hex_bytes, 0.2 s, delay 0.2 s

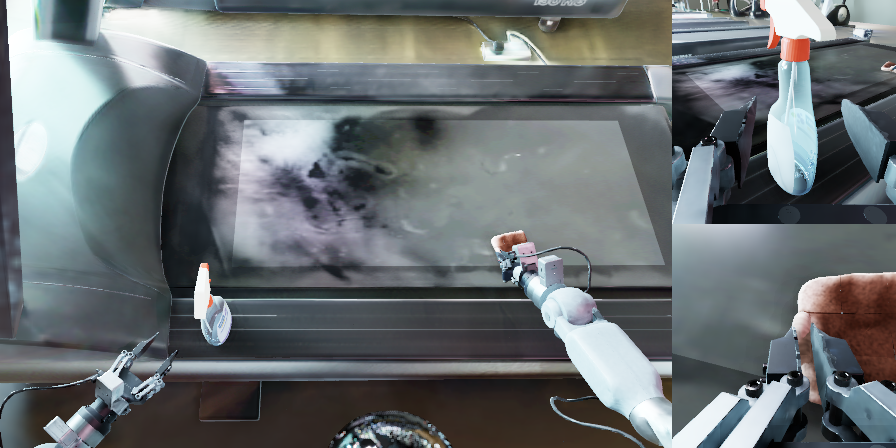R 441 1259 606, -21 63 75, 97 1 26, 9. L -326 1092 314, 59 6 81, 81 0 -59, 54. Camera 1280, 2 88 48, 100 -2 0

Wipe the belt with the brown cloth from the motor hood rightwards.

82688D7CA7E680F81BFFF800800800800800800667
